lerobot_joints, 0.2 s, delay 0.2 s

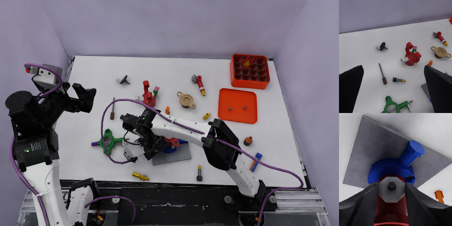R joints 64 127 108 -71 1 -64, 212 51 73, 2 -1 -100, 79 61 1, 36. L joints 18 46 69 -31 35 -1, 260 286 400, 95 -29 -13, -28 -96 8, 87. Camera -166 15 965, 51 0 -86, 0 -100 0
{"right_j1.pos": 63.6, "right_j2.pos": 127.0, "right_j3.pos": 107.9, "right_j4.pos": -71.1, "right_j5.pos": 1.1, "right_j6.pos": -63.7, "right_grip.pos": 41, "left_j1.pos": 17.6, "left_j2.pos": 45.8, "left_j3.pos": 68.5, "left_j4.pos": -31.2, "left_j5.pos": 34.5, "left_j6.pos": -0.5, "left_grip.pos": 100}

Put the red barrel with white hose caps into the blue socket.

{"right_j1.pos": 61.3, "right_j2.pos": 133.0, "right_j3.pos": 118.2, "right_j4.pos": -75.8, "right_j5.pos": 0.1, "right_j6.pos": -46.1, "right_grip.pos": 0, "left_j1.pos": 17.6, "left_j2.pos": 45.8, "left_j3.pos": 68.5, "left_j4.pos": -31.2, "left_j5.pos": 34.5, "left_j6.pos": -0.5, "left_grip.pos": 100}
